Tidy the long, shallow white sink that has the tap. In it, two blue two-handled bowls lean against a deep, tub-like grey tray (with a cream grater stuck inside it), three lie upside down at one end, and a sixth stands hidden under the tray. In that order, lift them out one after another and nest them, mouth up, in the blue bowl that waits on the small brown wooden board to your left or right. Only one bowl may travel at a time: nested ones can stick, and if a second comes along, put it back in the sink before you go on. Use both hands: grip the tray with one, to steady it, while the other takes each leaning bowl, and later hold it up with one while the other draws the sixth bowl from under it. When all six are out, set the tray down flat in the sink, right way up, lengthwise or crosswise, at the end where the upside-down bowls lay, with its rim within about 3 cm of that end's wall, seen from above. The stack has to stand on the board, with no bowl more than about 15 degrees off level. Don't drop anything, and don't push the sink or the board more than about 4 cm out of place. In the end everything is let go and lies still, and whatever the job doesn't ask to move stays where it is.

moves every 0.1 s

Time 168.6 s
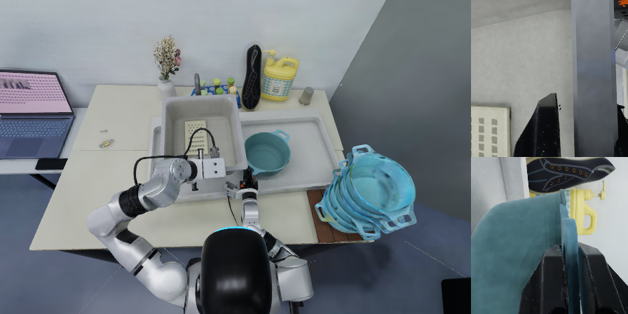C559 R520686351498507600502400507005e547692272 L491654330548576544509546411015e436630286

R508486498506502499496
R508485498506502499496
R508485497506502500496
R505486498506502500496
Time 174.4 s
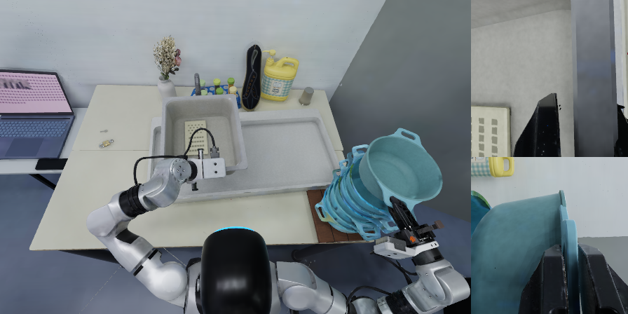C559 R594622296477500597502400500005e582657236 L491654330548576544509546411015e436630286

R500497499
R499498499
hold
hold
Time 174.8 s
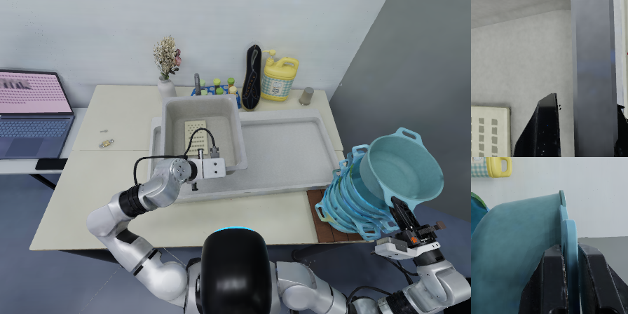C559 R594621296476499597502400500005e582657236 L491654330548576544509546411015e436631285

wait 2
R499507499 L495510500
R498514498 L490519500
R498519499 L484529499
R499519501 L483532499502501500490
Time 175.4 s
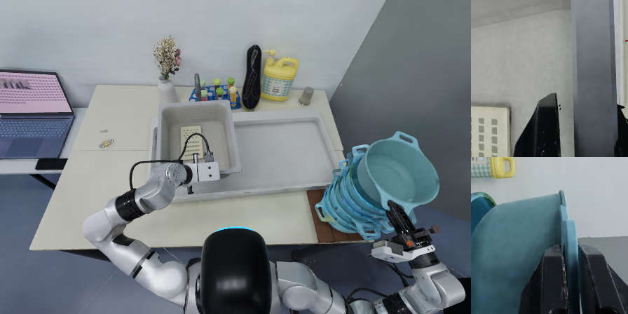C559 R594625295476499597503400500005e581659235 L486662330547577544511544411015e432634283

R499518502 L483532500503502500490
R499513502 L491519500503503500490
R499510502 L489517503503503500490
R500508502 L483521505503502499490
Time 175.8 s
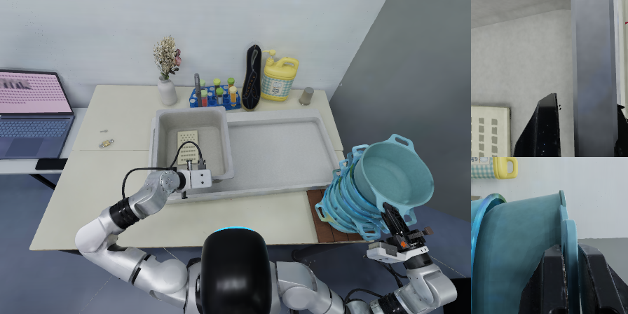C559 R594629295476498597502400499005e580662234 L481671330548576544510546412015e428638277

R500508502 L475527507
R501507502 L475528511
R501505501 L480525515
R501504501 L480525516
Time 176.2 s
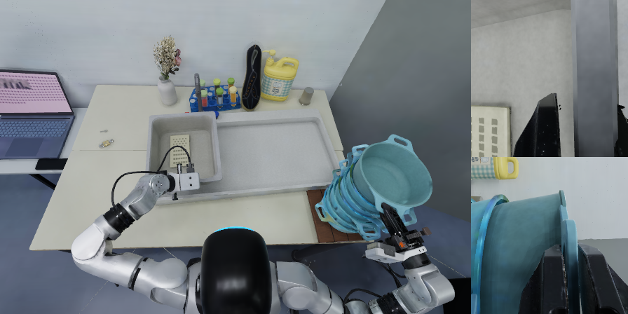C559 R593630295476498597502400499005e580663234 L472681334548575545510546412015e426642274

R501504501 L485530516
R501504501 L492533515
R501504501 L498531513
R501503501 L498518508
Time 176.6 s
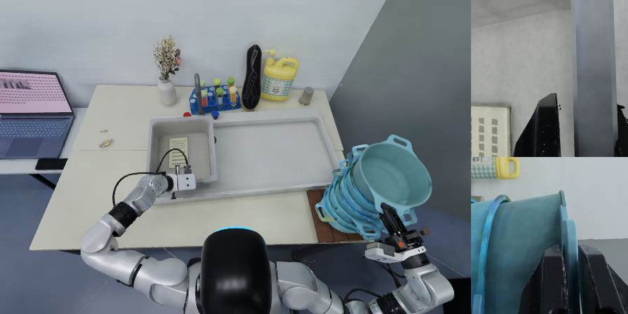C559 R594630295476499597502400499005e580663234 L468693338548575545510546412015e426648276

R501502501 L498514504
L500514501
L503516499
L503514498
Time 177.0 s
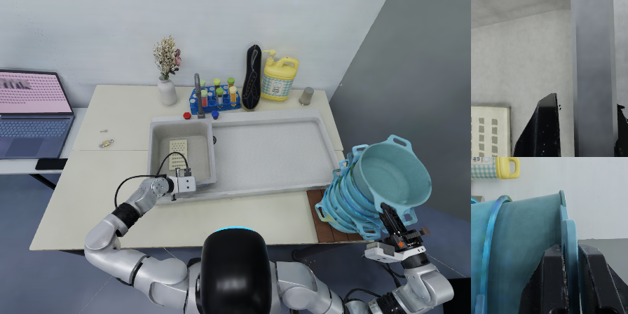C559 R594630295476499597502400499005e580663235 L468699339548575545510547412015e427651277

L502506499e500509499
L502504500e500508499
L503503500
L502502502
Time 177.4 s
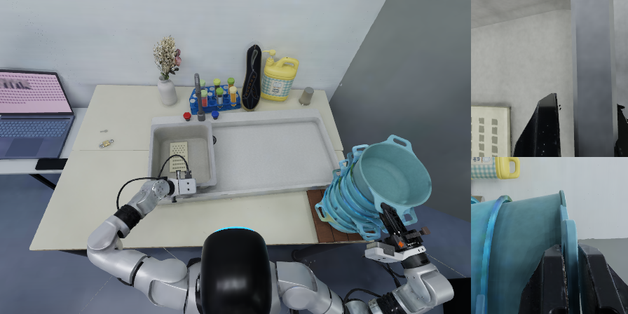C559 R594630295476499597502400499005e580663235 L467702339547576545509546412015e427653277

L503504501
L503503500
L502503499
L502505497
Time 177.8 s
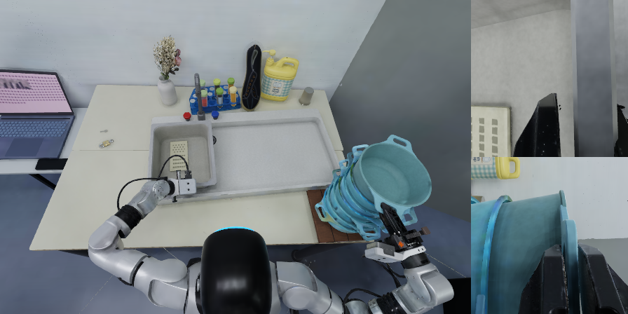C559 R594630295476499597502400499005e580663235 L467703340548575547509548413015e427654277

L503504497
L503504496
L503505495497500499490
L503504495497500499490
L502504496497500499490
L502504495497500499490
L502504496497500499490
L502504496
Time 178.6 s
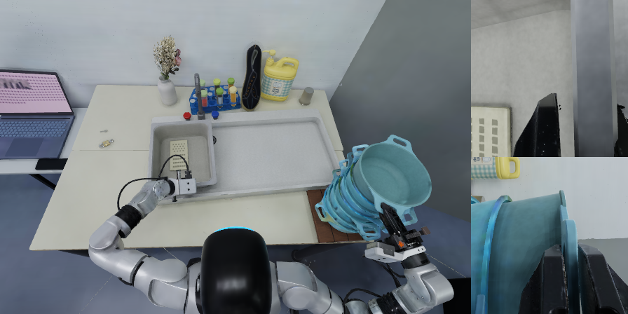C559 R594630295476499597502400499005e580663235 L468703340548574547509549413015e427654277

L501504496
R500500500500500500522 L501504496498500499530
R500499500500500500522 L501504496498500499530
R502498487500500500516 L501504496498501500523
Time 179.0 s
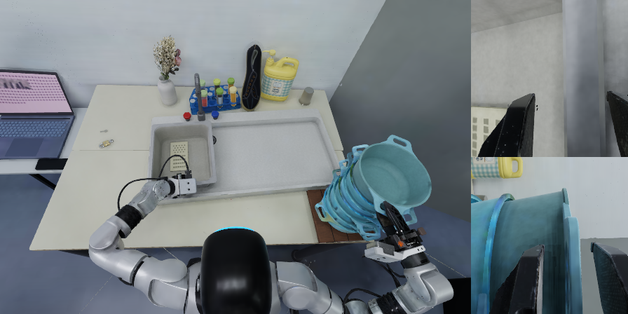C559 R594631295476501597502400501024e580663234 L468703340548574547510549413042e427654277

R505498475 L500504496498501500505
R508496465502508500500 L494495492
R509496462503517500500 L488487488
R505496472502515499500e480501473 L485477485
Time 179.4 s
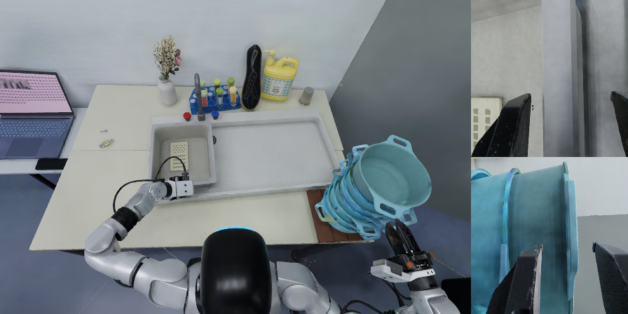C559 R598632284488500599504400501026e576663228 L465701337548575545510546412044e426652275

R500495487501509497500e488497483 L488473487
R499496495501504498500 L490476488
R499497495501503498500 L492480490
R500498496501503499500 L493483492
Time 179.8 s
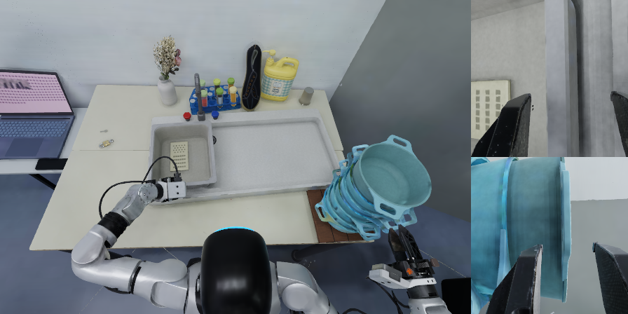C559 R598631282494500600503400500026e573663224 L461694333548575545510546412044e424646269

R500498496 L494486494
R500498497 L496490497
R500498498 L496492498
R500498499 L495492498
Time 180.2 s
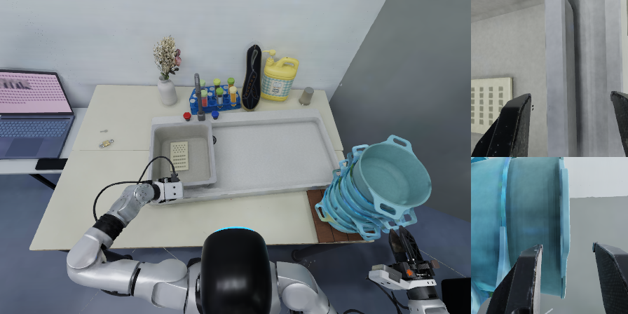C559 R598631281495499600503400499026e573663224 L460691331549575545510546412044e423644267

R500498499 L494491497
R500498499 L494491497
R500498499 L494491497
L495493498
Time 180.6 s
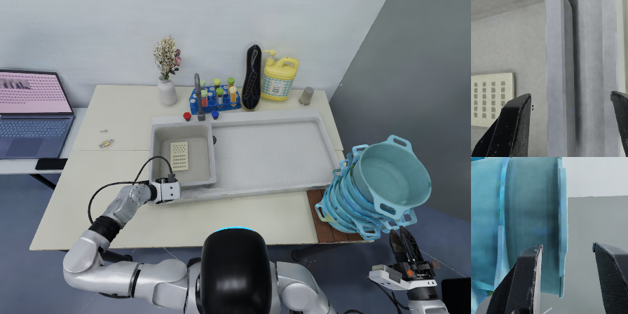C559 R598631281496499600502400499026e573663224 L458689330549575545510547412044e423642265

L497495500
L498497501
L497497501
L497497501
L497497501
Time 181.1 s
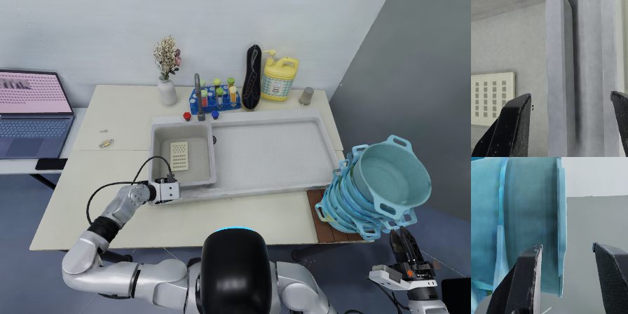C559 R598630281496499600502400499026e573663223 L458689329549574545510547412044e423642265

L498498501
L499499501
hold
hold
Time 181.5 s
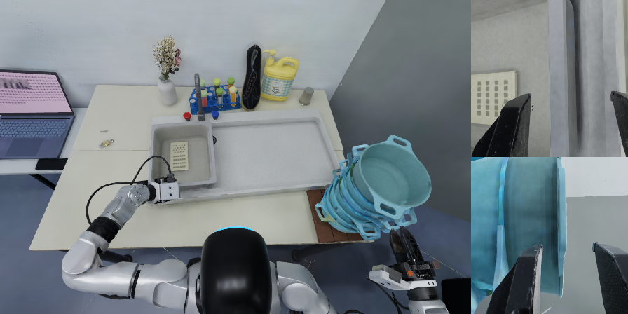C559 R598630281496499600502400499026e573663223 L458688329549574545510547412044e423641264

hold
hold
hold
hold
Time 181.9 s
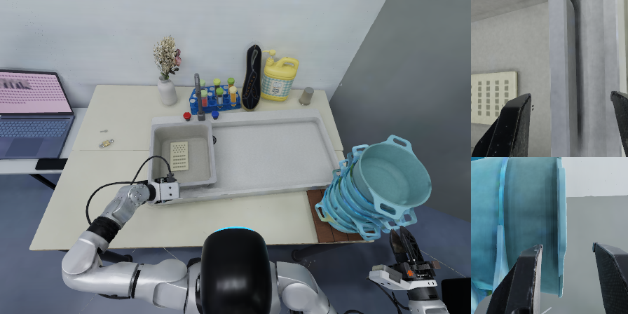C559 R598630281496499600502400499026e573663223 L458688329549574546510547412044e423641264

hold
hold
hold
hold
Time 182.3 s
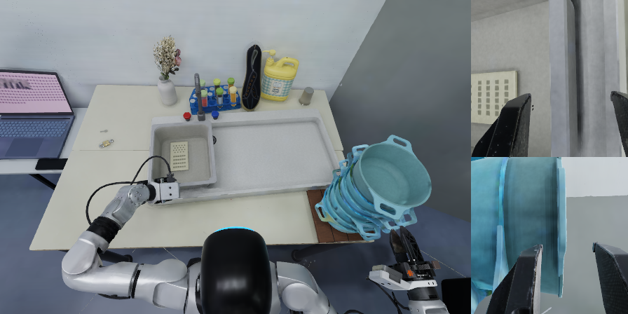C559 R598630281496499600502400499026e573663223 L458688329549574546510547412044e423641264

done
